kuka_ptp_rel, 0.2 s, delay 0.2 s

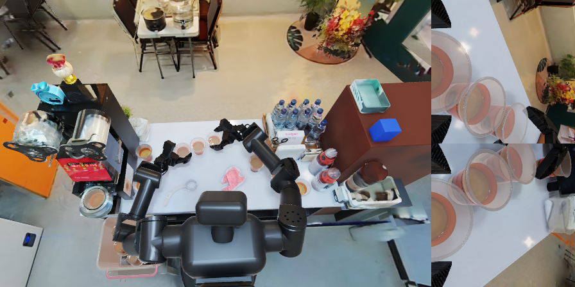R joints -58 -18 58 -55 -23 20 49, 606 19 84, 20 75 -63, 97 -26 0, 105. L joints -10 33 -12 -109 22 45 -21, 548 183 88, 68 -48 -55, -58 -82 0, 105. Camera -93 27 1328, 47 -2 -88, -4 -100 0

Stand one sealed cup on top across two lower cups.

R: PTP_REL {A1 4.67, A2 -7.76, A3 -4.63, A4 -14.57, A5 -4.86, A6 8.96, A7 -9.14}
L: PTP_REL {A1 6.94, A2 3.71, A3 7.00, A4 -8.04, A5 3.42, A6 1.71, A7 -2.23}
